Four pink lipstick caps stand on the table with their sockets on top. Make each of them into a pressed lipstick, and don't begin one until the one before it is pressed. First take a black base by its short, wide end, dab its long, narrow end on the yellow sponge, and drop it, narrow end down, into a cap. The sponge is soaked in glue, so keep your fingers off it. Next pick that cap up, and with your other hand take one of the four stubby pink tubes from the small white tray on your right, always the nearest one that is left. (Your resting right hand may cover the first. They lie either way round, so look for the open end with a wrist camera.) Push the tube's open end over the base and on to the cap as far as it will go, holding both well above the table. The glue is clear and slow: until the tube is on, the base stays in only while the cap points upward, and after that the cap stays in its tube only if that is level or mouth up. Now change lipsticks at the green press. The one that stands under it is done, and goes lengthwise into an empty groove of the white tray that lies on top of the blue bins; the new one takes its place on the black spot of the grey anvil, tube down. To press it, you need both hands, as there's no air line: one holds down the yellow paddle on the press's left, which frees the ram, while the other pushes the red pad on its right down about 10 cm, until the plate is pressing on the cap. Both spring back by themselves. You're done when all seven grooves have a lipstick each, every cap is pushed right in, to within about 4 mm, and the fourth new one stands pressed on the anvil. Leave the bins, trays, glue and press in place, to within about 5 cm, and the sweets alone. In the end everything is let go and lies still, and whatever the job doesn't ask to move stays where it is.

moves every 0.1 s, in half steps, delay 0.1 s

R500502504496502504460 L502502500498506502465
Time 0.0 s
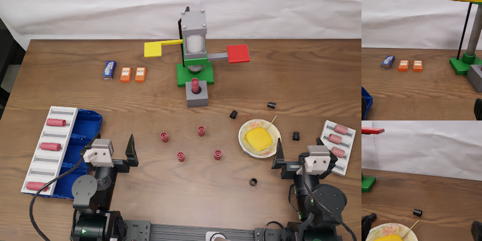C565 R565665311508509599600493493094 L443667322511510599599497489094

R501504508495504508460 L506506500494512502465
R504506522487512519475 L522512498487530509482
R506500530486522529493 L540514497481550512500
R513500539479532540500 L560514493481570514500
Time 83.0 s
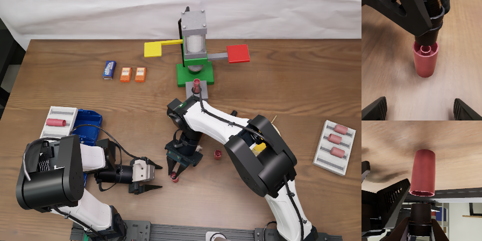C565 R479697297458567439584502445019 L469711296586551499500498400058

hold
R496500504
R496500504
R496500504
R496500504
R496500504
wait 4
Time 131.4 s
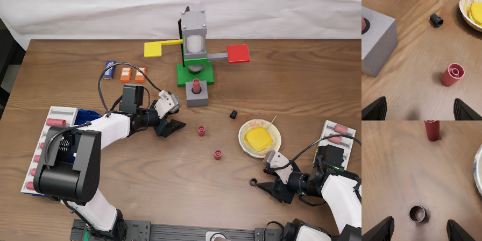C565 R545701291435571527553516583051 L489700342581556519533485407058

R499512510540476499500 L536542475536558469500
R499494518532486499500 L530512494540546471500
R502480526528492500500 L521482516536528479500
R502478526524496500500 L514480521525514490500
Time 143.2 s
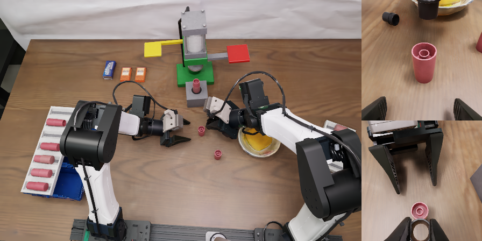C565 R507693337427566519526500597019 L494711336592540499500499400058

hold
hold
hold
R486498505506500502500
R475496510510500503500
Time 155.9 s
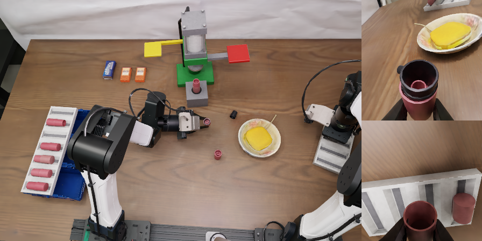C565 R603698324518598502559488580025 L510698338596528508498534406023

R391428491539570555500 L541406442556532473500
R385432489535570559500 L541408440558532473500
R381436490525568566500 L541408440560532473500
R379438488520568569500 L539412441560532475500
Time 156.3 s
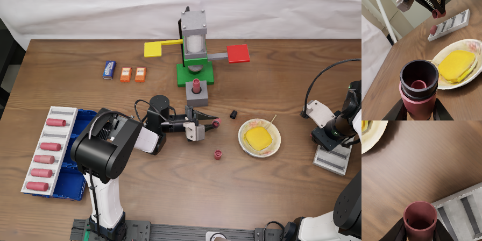C565 R587691320494599515583497556025 L518686333599512503495563423023

R379442488510566571500 L527426438547526482500
R378444486502562574500 L517434436537522485500
R380444486494558577500 L506444445525516490500
R380442484488556579500 L498458454516514495500
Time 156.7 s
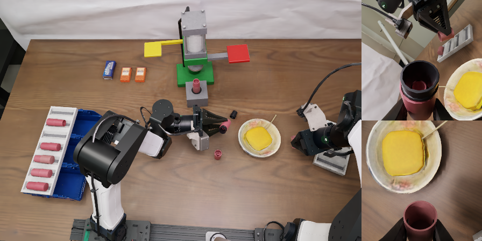C565 R569687315465591522592528528025 L523677327600503496495579439023

R380440482478552578500 L495470466510512495500
R380438482472548578500 L496476472508510497500
R382438479464542577500 L496480474506510498500
R384438477458536578500 L498480474506510498500
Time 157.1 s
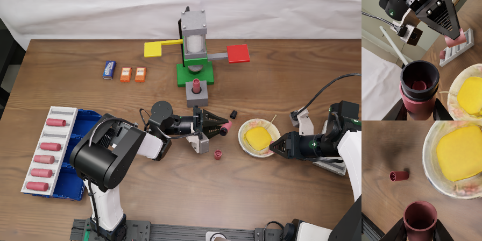C565 R551683311438575522577563500025 L523675325600503495495581442023

R386438479452530574500 L498478474506510498500
R390438479448526572500 L498478474508510497500
R394438480445520567500 L498482480506508498500
R398436476439516565500 L499490486504506498500
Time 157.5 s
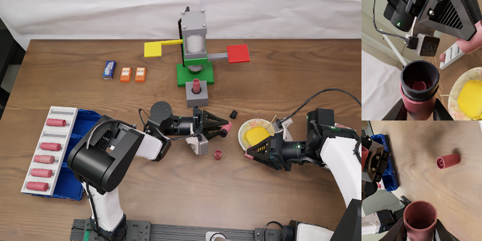C565 R533679306417554514549583472025 L523673323600502493495582444023

R404436478437510559500 L499498492
R410438477434506555500
R429438492445504541500
R448438500454504528500
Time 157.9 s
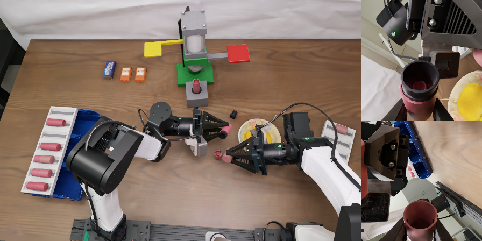C565 R518675304405531506525584451025 L523673322600501491494583444023

R472450504467504515500
R488464499477502508500
R494472498488502505500
R496472502
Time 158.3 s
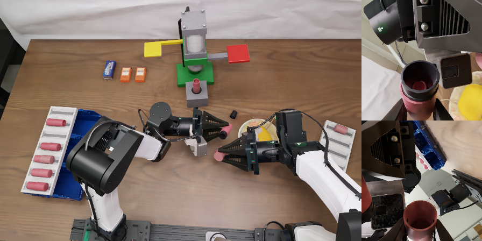C565 R513672304403524503517576437025 L523673322600501491494583445023

R496474502
R496476502506500502500
R496478502508498501500
R496482504508500499500
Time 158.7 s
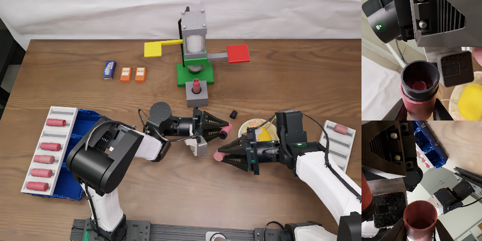C565 R513670304403523503516574435025 L523672322600501491494583445023

R498486506506500500500
R498488506
R501494508
R500498504
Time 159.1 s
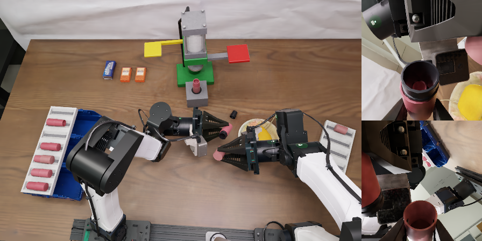C565 R513669304403523503516576436025 L523672322600501491494583445023

hold
hold
hold
R497492508502498500500
R491484513
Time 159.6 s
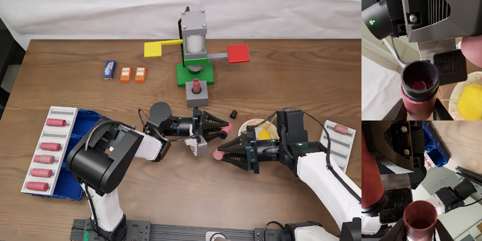C565 R513668304403523503516576437025 L523672322600501491494583445022

R487478519500496498500
R486482519496494498500
R492488521494498498500
R495498518
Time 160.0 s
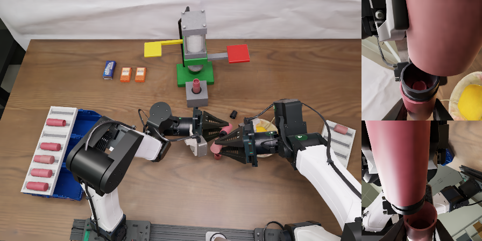C565 R511663308403522501517578440025 L523672322600501491494583445022

R505506516494504498500
R511510515492506497500
R511514511492506497500
R509514509494504498500
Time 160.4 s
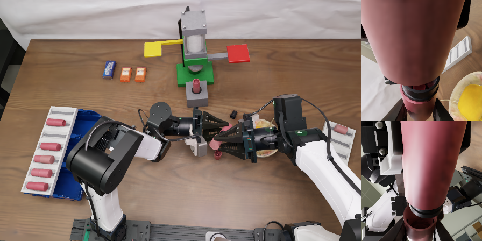C565 R510661309403522501517578440025 L523672322600501491494583445022

R507516509494504498500
R507514509494504498500
R509514509494504498500
R509514509494504498500
R507512507
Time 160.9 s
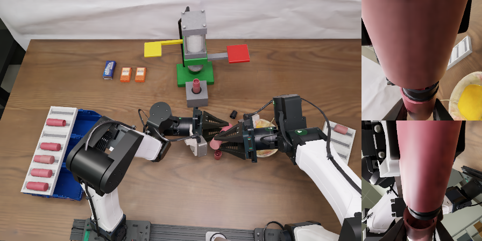C565 R511662310403523501517577439025 L523672322600501491494583445022

R502506504
R502504502
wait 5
R504500502
R508500505500504500500
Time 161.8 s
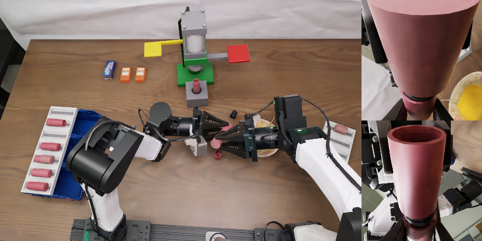C565 R511663310403523502517576437025 L523672322600501491494583445022

R509498507
R506498505
R502498502 L498498498
L498496496
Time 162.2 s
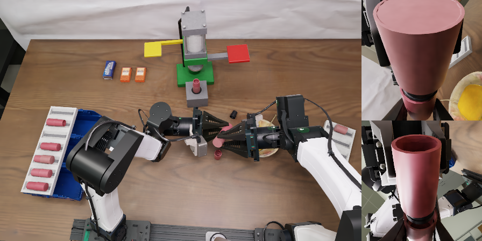C565 R513663311403523504516576437025 L523672322600501491494583445022

L496494494
L493490493
L493486493
L496482496
